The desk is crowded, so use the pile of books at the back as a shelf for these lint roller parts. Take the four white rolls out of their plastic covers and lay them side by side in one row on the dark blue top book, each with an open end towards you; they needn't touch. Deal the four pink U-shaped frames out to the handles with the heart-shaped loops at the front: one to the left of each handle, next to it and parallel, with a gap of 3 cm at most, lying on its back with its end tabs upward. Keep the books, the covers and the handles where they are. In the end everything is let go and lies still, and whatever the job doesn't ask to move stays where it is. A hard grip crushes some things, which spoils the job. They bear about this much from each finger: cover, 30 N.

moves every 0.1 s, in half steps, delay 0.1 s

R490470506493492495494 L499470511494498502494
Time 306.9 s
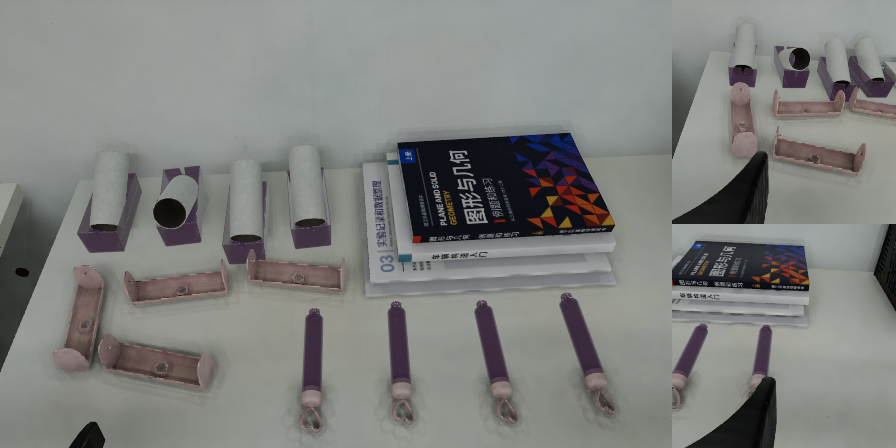C549 R579610290498535594600494504100 L437609291514529595598485491100

R478442511486484491494 L497440521488498505494
R464410529480476486488 L496410546484496509488
R456396544477470480488 L496398565481496509488
R453412552477470480488 L495418571483496507488
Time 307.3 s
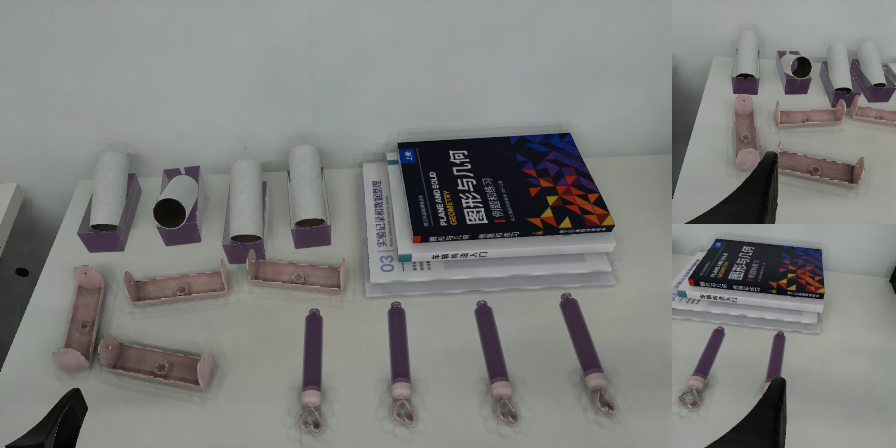C549 R576600293492542590599491513087 L437599295512535593599487492087

R454430554479472482488 L494440566486498505488
R463454546482478486488 L494466551488498505488
R462462547484480488488 L494472556487498506488
R457464551485478489488 L496472565487498503488
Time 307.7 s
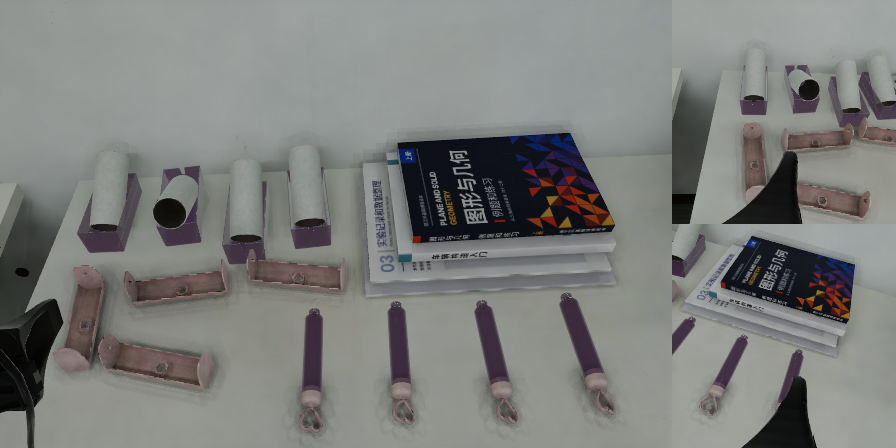C549 R569588301483552584594484529069 L436588305509542590599491495069

R454466557484478488488 L492472576486498502492
R449470560485476486488 L491476580487498503500
R445478562485476489491 L490484583486498505500
R444484560487476488500 L490490583487498503500
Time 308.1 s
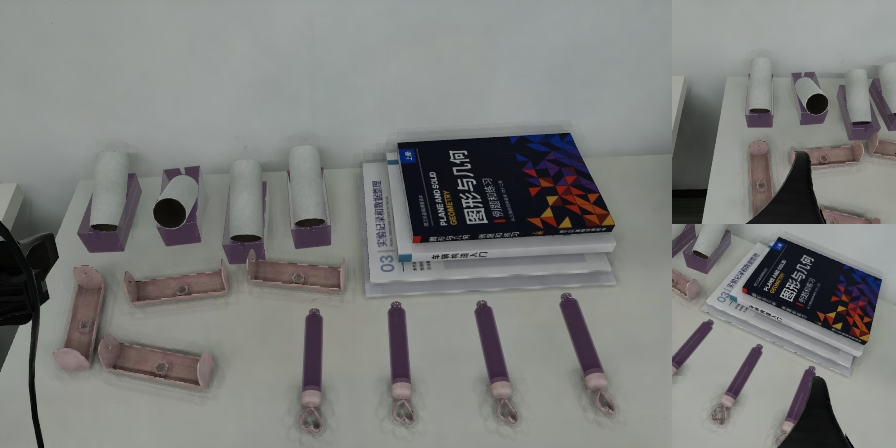C549 R561582310477560577589481541052 L435583317507549587600493496059

R441490560487476488500 L487498586487498501500
R441494560488476489500 L486502584487498503500
R440500558488476489500 L486508584487498503500
R437508558486476491500 L485514583487498501500
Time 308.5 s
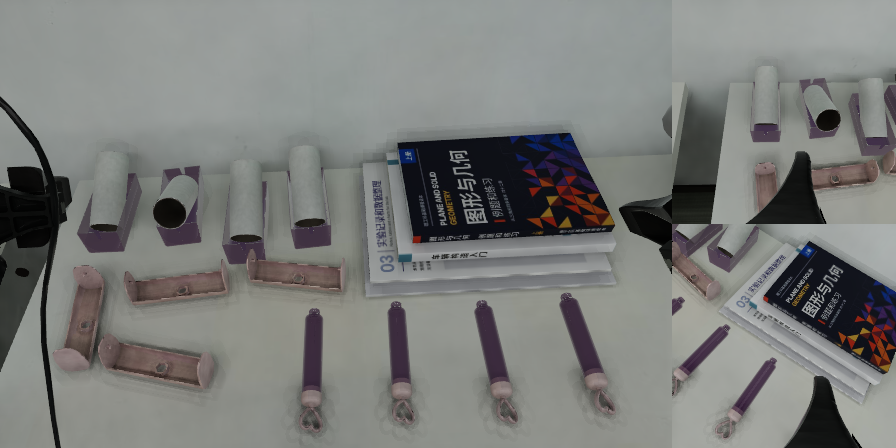C549 R552580320472567568581479554049 L433583331505556583600495497059

R434508555489476491500 L482518582489498502500
R436512554489478491500 L481522581489498502500
R434520552489478491500 L482528580489498502500
R434522550489478491500 L482532577490498501500
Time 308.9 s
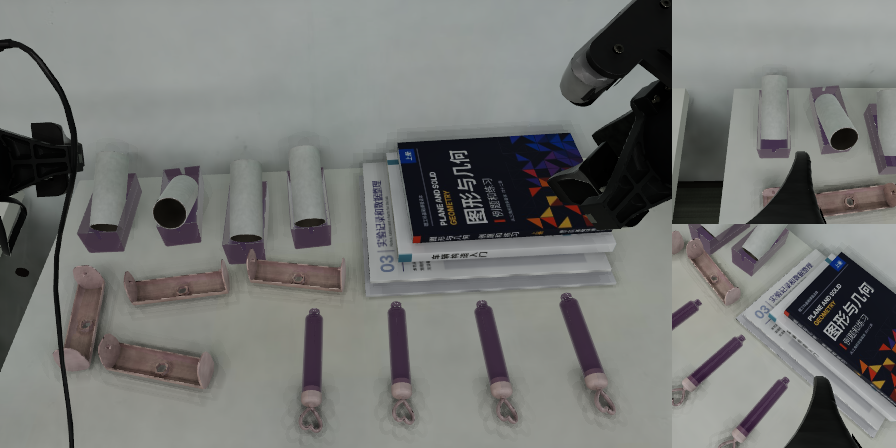C549 R542582330467573560573479565049 L431586344503561579600496498059

R433528545489478491500 L481536575490498501500
R433530542489478491500 L480540574490498501500
R434534540491478492500 L478542572490498501500
R432538538489478494500 L478544569490498498500
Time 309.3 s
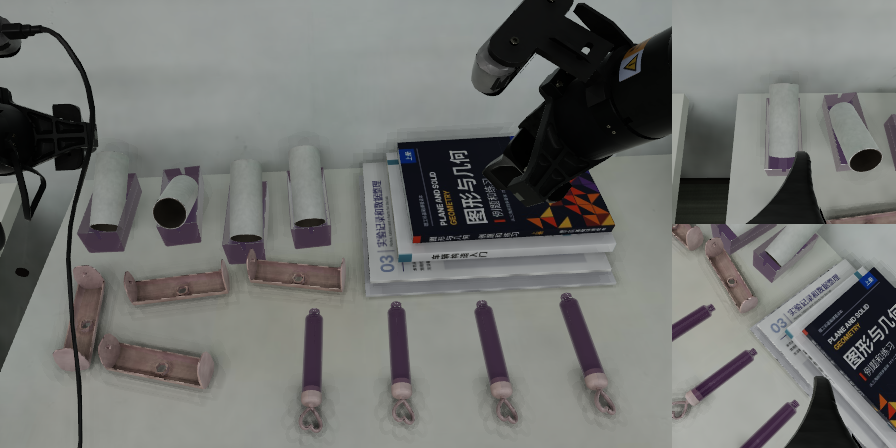C549 R531586338464578552563479574049 L428592356502565576600498499059

R433542535489478494500 L479548567490498498500
R433544532491478492500 L479552564490500498500
R434548528491478492500 L479556561492500499500
R436548524492478494500 L478558559492500499500
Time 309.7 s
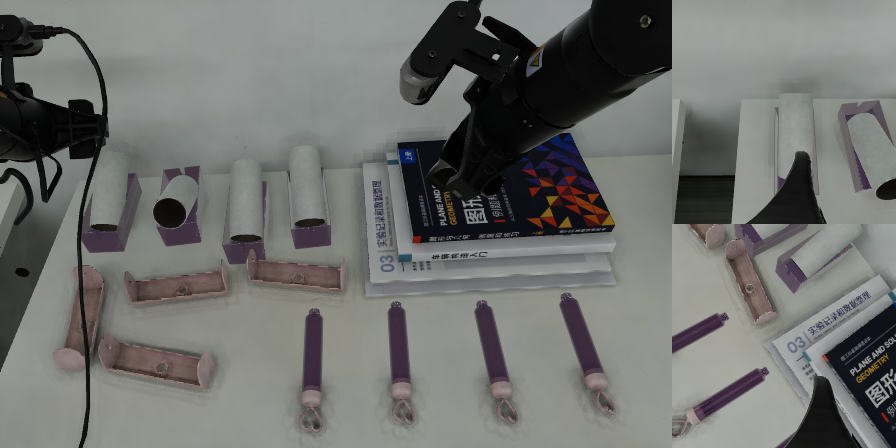C549 R521593344462582543553481582049 L424600367502569572600498500059

R435552520492478494500 L478562557492498499500
R436554519492478494500 L477562555492498499500
R437556516492478494500 L477560550492498499500
R438556512490478495500 L479558545492498499500
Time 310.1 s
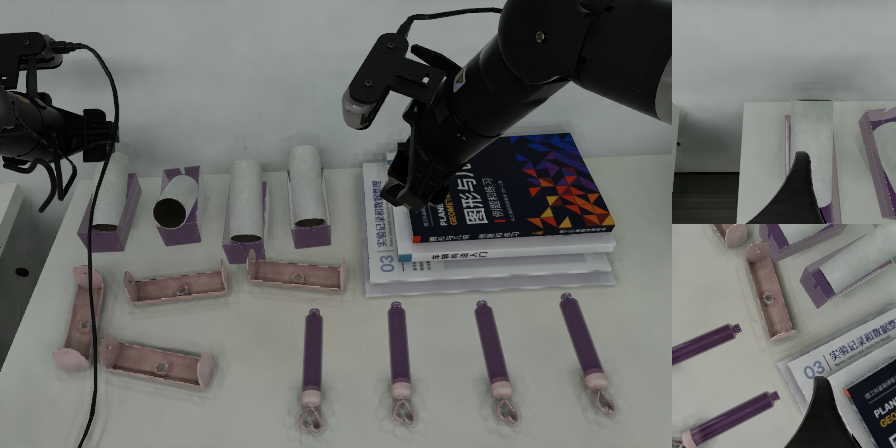C549 R510602348460585535543483589049 L421610376501573569600499500059

R440560507490478495500 L482548534493498498500
R440560505493480495500 L486540526
R443562502493480495500 L489524515
R449556500493482495500 L494512508
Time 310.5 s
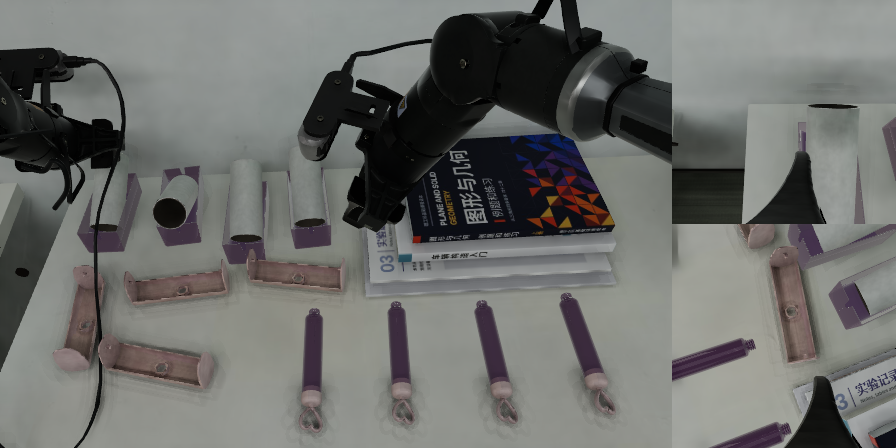C549 R501612350459587527532486594049 L418618381501575566600499500059

R462542496495484497500 L497502505
R469534495496488498500 L498500504
R475528496496490498500 L498500504
R476526497496490498500 L498500504
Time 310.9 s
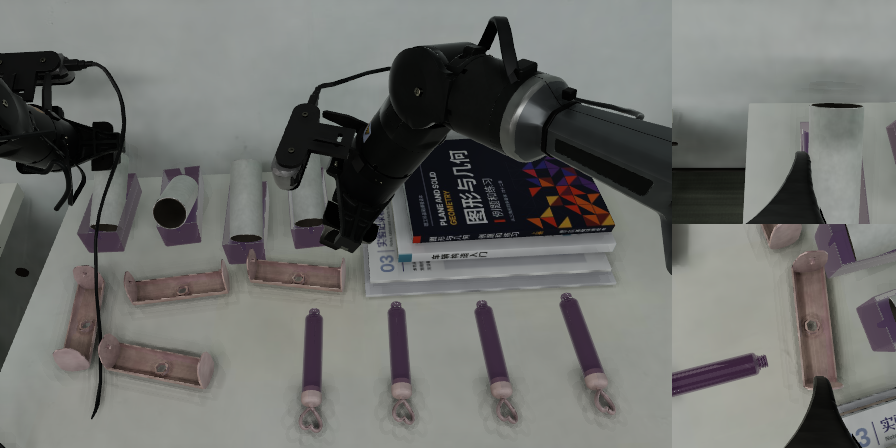C549 R495620350459589522525488596049 L418619382501576566600499500059

R480522496496492498500 L498500504
R485518495497492500500
R486514493497494500500
R488514495497494500500
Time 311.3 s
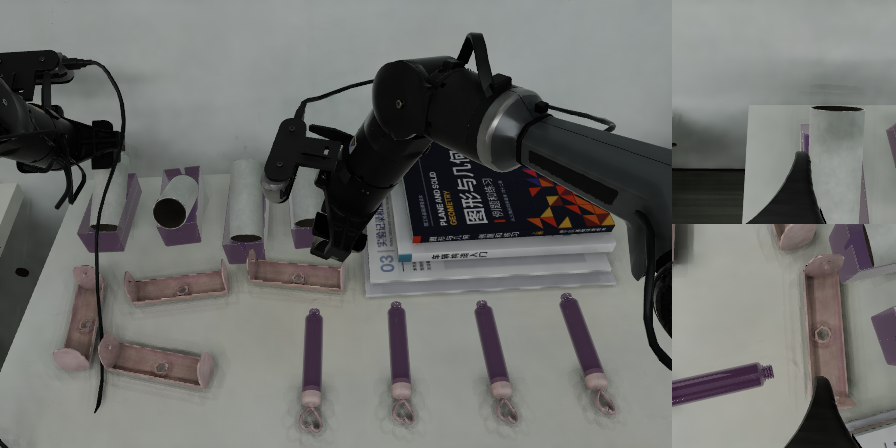C549 R492624350459589519521489597049 L418619382501575566600498501059

R488512495497494500500
R488514495497494500500
R489512494497494500500
R493506495
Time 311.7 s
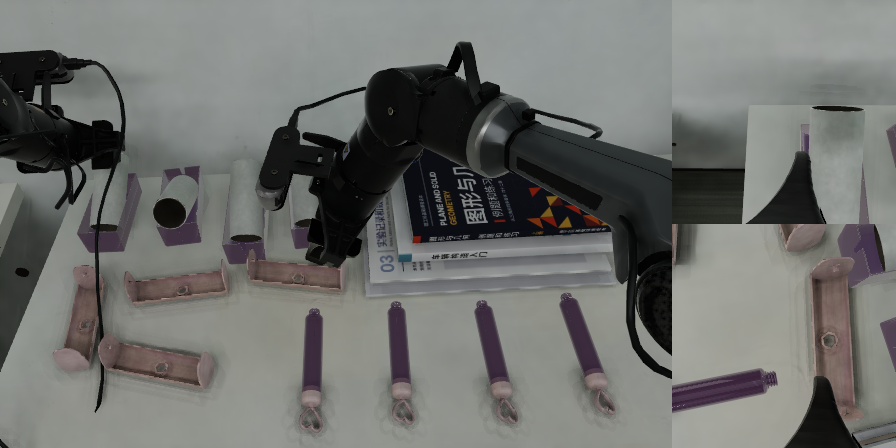C549 R490626350459589518519489598049 L418619382501575566600498501059

R496502495
R497500497
R497498497
R497500497
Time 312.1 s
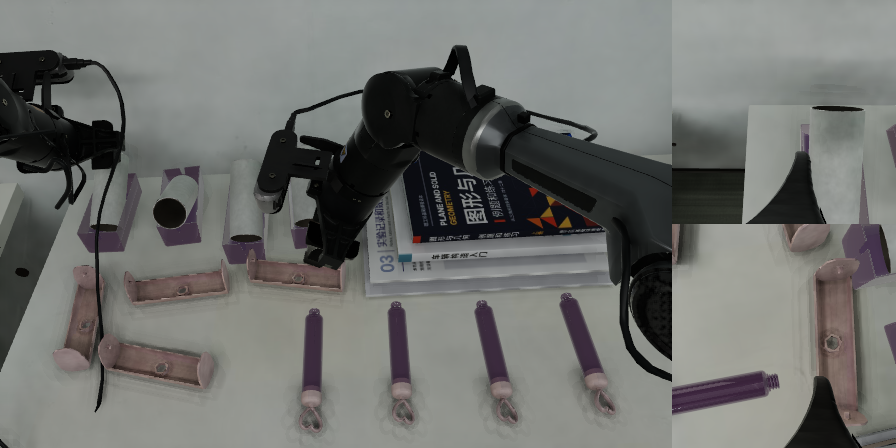C549 R490626350459590517518490598049 L418619382501575566600498501059

hold
hold
hold
hold
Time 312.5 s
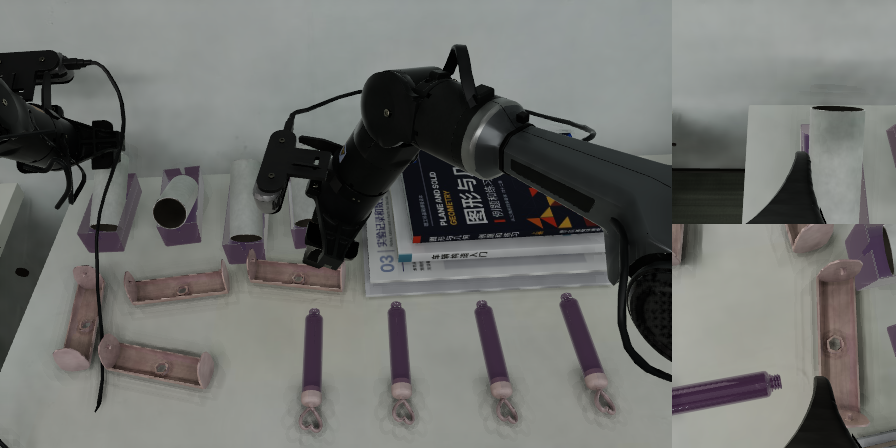C549 R490626349459590516517490598049 L418619382501575566600498501059

hold
R497522503500502494500 L497512518504500502500
R495544507499504490500 L496524535507502502500
R489566509498504486500 L496540546507502502500
R489576512498504486500 L496548546505502503500
R489568515502504490500 L499544541
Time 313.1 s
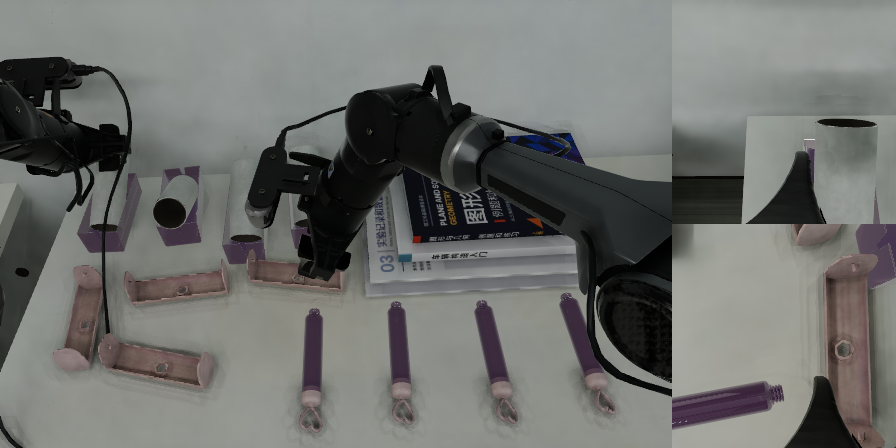C549 R488633350463591516517490598049 L417624387501574567600499500059

R487558519505504496500 L502538536
R490540519506504498494 L504526529504500502494
R490528519506504500494 L504518523504500502494
R495514515506504500488 L505508514504500502488
